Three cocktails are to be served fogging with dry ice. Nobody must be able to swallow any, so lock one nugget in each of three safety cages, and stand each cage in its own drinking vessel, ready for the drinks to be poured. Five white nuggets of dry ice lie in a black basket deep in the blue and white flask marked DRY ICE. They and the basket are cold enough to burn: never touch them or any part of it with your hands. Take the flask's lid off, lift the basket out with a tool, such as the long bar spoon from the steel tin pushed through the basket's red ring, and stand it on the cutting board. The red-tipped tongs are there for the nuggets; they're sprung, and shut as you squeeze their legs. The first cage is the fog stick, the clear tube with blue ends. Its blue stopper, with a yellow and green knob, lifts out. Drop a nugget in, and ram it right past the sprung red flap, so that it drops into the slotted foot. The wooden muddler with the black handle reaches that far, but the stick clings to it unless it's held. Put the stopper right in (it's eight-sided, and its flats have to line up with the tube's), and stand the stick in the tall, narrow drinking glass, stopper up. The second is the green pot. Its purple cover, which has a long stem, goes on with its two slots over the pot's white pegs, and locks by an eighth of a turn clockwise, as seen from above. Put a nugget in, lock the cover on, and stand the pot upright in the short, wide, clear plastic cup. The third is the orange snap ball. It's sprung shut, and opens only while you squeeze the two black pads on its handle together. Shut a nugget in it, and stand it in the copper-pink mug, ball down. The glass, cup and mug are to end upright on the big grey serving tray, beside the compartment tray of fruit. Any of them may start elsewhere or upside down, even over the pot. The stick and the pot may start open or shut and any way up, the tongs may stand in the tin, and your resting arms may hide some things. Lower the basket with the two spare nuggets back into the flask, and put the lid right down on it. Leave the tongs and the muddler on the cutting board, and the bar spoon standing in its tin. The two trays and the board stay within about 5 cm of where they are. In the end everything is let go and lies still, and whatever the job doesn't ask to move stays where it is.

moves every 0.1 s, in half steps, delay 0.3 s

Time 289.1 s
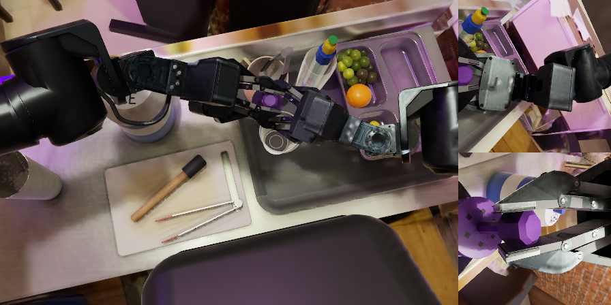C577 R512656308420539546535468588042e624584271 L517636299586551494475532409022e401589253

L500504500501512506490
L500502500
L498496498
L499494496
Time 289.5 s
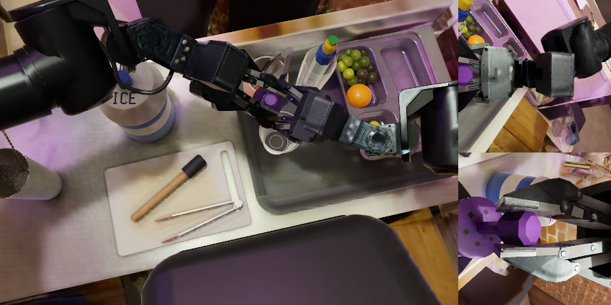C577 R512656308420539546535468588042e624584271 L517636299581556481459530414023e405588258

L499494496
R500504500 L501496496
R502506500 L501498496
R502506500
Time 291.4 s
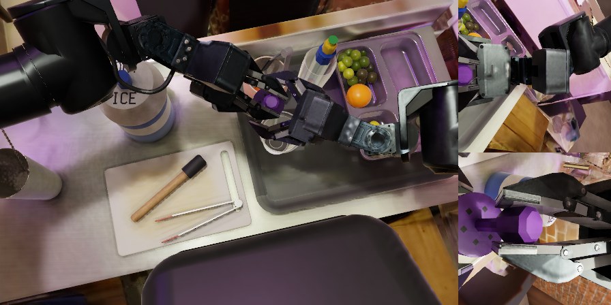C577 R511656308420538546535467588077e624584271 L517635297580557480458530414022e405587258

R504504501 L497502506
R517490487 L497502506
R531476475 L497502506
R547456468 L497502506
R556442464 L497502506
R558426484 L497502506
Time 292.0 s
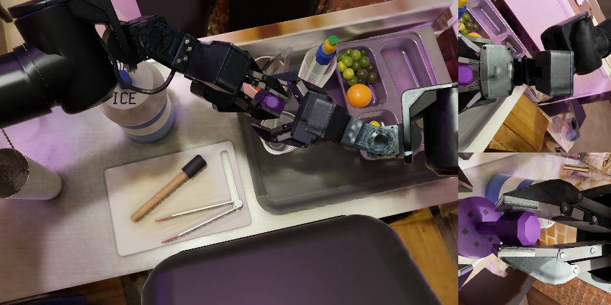C577 R513654305420539545534468588077e628585264 L517635297580557480458530414022e405587258

R558414507501506504500 L497500504
R557404531504508503500
R557402541504506503500
R544418535504504503500
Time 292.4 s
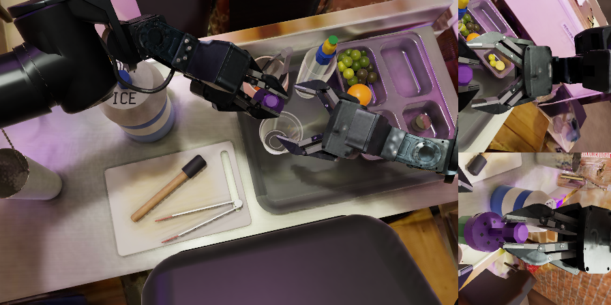C577 R524642300419541543532469589077e638589240 L517635298580557481458530414022e405587258

R535440529504506503500
R518470513
R507490507
R502500500
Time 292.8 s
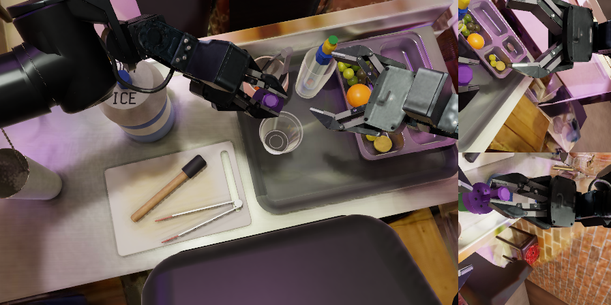C577 R533626305420540545535468588077e640594224 L517635298580557481458530414022e405587258

hold
L511508504494492497490e502512500
L536526515479472490490e508540501
L556558516464452485490e516572501
L556584504455446490490e519590495
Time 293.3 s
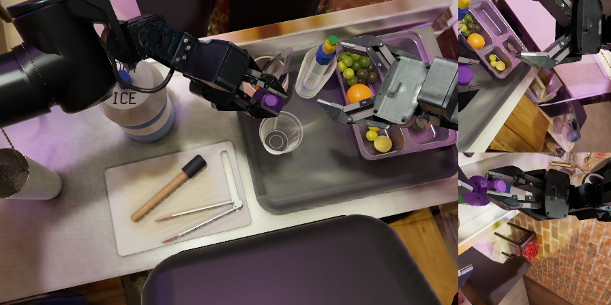C577 R533625306420539546535467588077e640595223 L517635299581556483461529413022e406590258

L543590488456452496490e520588490
L530564481470470498490e516562491
L515528484486490499490e509528496
L507506493
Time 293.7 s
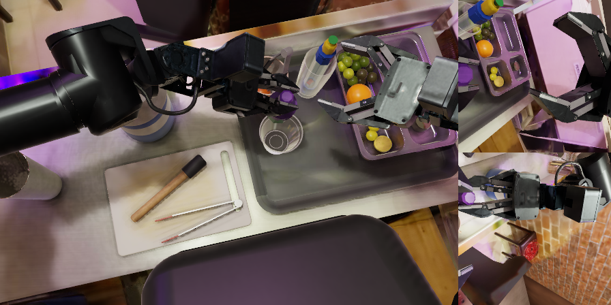C577 R534625306420539547536468588077e640595223 L526649303587549501499505400022e408600257

L505498497
L505500495
L503502494
L503502494
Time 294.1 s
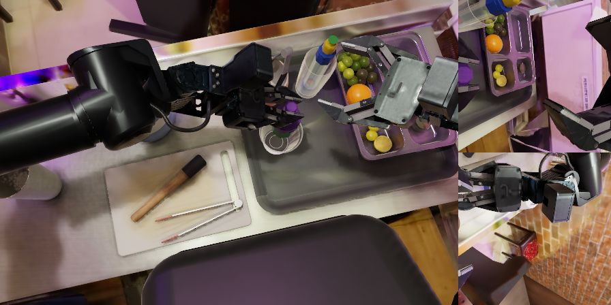C577 R534625306420539546536468588077e640595223 L528652302587549503503499400022e409606257

L503500494
L503500494
L503500496
L503502496
L503502496
L503502496
L503502496
L503502496
L503500496
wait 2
L500506498
L501512496
L500522498
L500530498
L500534498
L500522498
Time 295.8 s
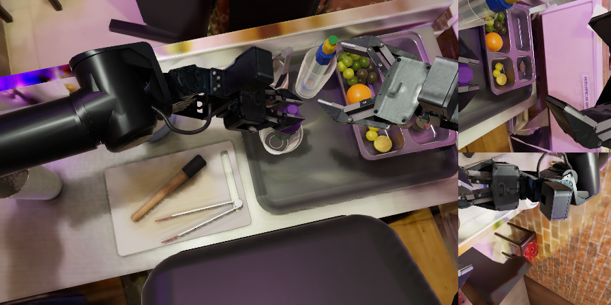C577 R534625306420539546536468588077e640595223 L528654301587549502503499400022e410607256

L500520498
L500524500
L498534498
L498528498
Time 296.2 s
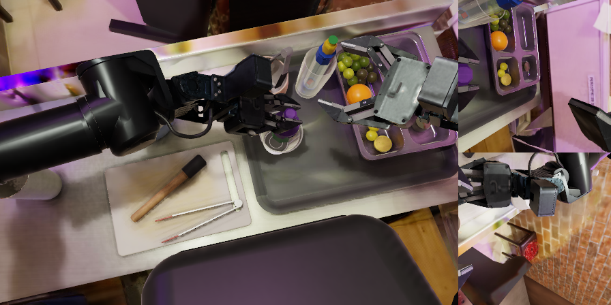C577 R534625306420539546536468588077e640595223 L528659301587548502503499400022e411609256

L500528498
L500530498
L500534498
L500528498
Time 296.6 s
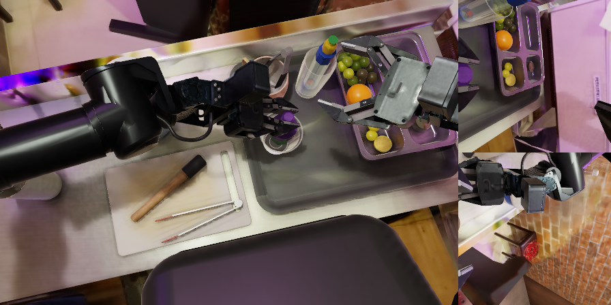C577 R534625306420539546536468588077e640595223 L528664301587548502503499400022e412612255

L500526498
L498530498
L498534498
L500528498
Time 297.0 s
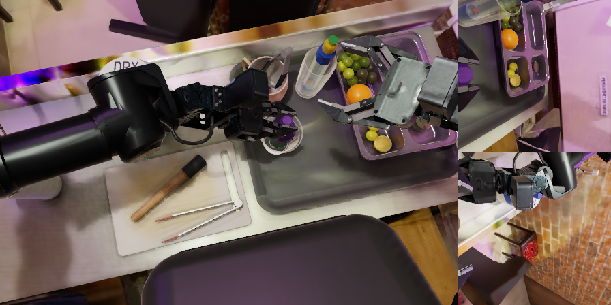C577 R534625306420539546536468588077e640595223 L528670301587548502503499400022e413614255

L500524498
L500524498
L498518498
L500508498
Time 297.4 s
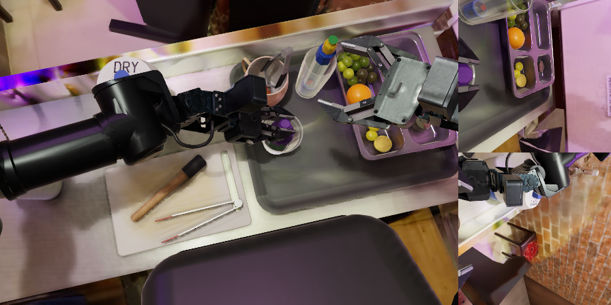C577 R534625306420539546536468588077e640595223 L528675301587548502503499400022e414616255

L500502498500502500522
L500502498500502500522
L498502500500500500518
L498502500500500500505
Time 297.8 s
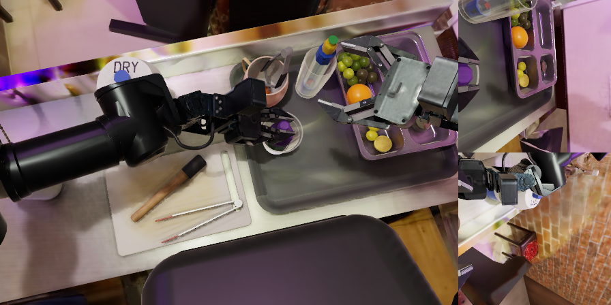C577 R534625306420539546536468588077e640595223 L528677301587548502503499400025e415617254

hold
hold
hold
L490490500
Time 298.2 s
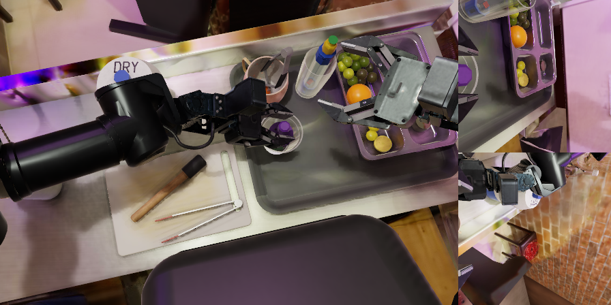C577 R534625306420539546536468588077e640595223 L528677301588548502502499400043e414617254

L482474499
L477450502
L475432503
L458424504502500500540
L445426502502500500540
L432428504502500500540
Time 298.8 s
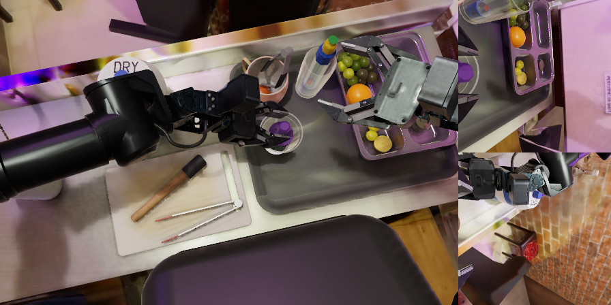C577 R534625306420539546536468588077e640595223 L524669300588548501503498400043e409613253

L428430503502500500527
L428430505502498500516
L428430503502500500506
L447446502
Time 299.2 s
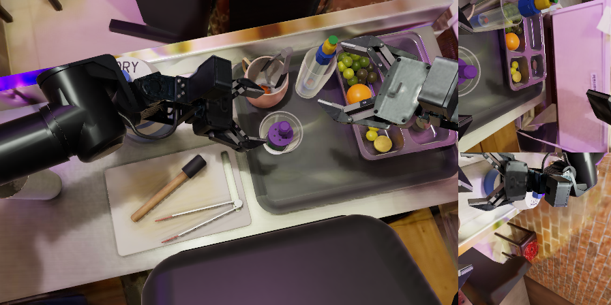C577 R534625306420539546536468588077e640595223 L511655300588548501502498400093e400605248

L462460505
L482480499
L493490503
hold
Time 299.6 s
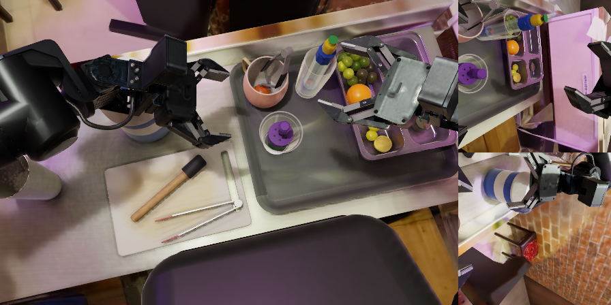C577 R534625306420539546536468588077e640595223 L500645300588548501502498400100e393598242

hold
hold
hold
hold
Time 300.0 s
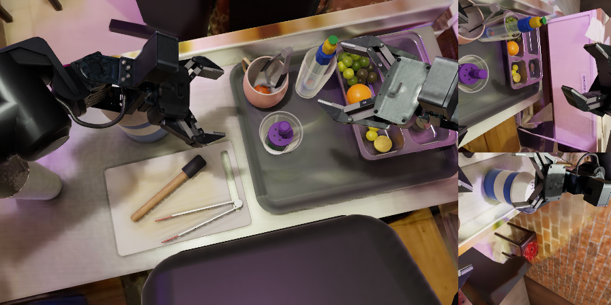C577 R534625306420539546536468588077e640595223 L499644300588548501502498400100e392597241

hold
hold
hold
hold
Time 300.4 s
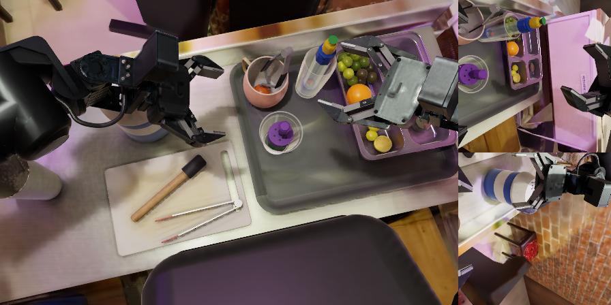C577 R534625306420539546536468588077e640595223 L499644300587548501502499400100e392597241

hold
hold
hold
hold
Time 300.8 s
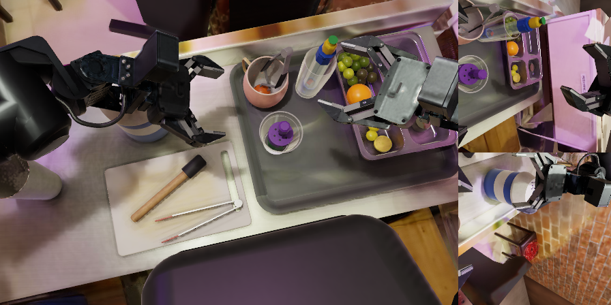C577 R534625306420539546536468588077e640595223 L500644300587548501502499400100e392597241

hold
hold
hold
hold
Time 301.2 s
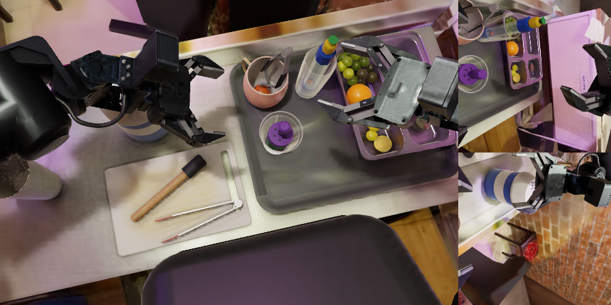C577 R534625306420539546536468588077e640595223 L500644300587548501502499400100e392597241

done
